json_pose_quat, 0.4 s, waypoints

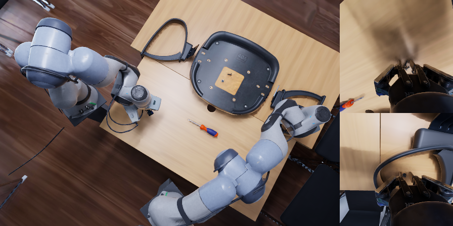R 810 -450 23, 13 -1 -99, 87 48 11, 29. L 229 120 14, -1 0 -100, 16 99 0, 36. Camera 180 -145 1347, 10 11 -99, 77 -64 0
{"right": {"position": [0.810, -0.450, 0.023], "rotation": [0.058, 0.510, 0.858, 0.029], "gripper": 0.029}, "left": {"position": [0.229, 0.120, 0.014], "rotation": [0.003, -0.078, -0.997, -0.001], "gripper": 0.036}}

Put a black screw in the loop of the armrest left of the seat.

{"right": {"position": [0.793, -0.428, 0.087], "rotation": [0.066, 0.470, 0.880, 0.030], "gripper": 0.028}, "left": {"position": [0.231, 0.120, 0.009], "rotation": [0.004, -0.074, -0.997, 0.001], "gripper": 0.000}}
